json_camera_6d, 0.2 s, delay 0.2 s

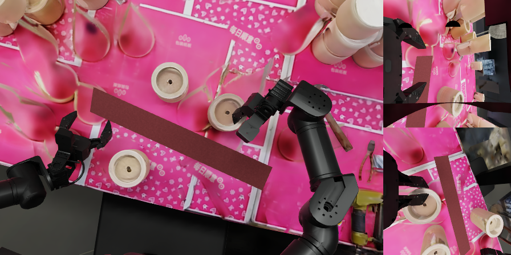R 160 -17 1222, -21 26 94, -77 -64 0, 20. L -327 -44 1257, 22 -72 66, 96 28 -1, 108. Camera 1352, 0 -4 -100
{"right": {"position": [0.160, -0.017, 1.222], "rotation": [-0.602, 0.724, -0.337, -0.769, -0.640, 0.001], "gripper": 0.020}, "left": {"position": [-0.327, -0.044, 1.257], "rotation": [0.174, -0.638, -0.750, 0.961, 0.276, -0.012], "gripper": 0.108}}

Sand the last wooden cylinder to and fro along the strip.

{"right": {"position": [0.156, -0.022, 1.224], "rotation": [-0.600, 0.725, -0.338, -0.767, -0.642, -0.017], "gripper": 0.000}, "left": {"position": [-0.327, -0.044, 1.257], "rotation": [0.173, -0.637, -0.751, 0.961, 0.276, -0.013], "gripper": 0.108}}
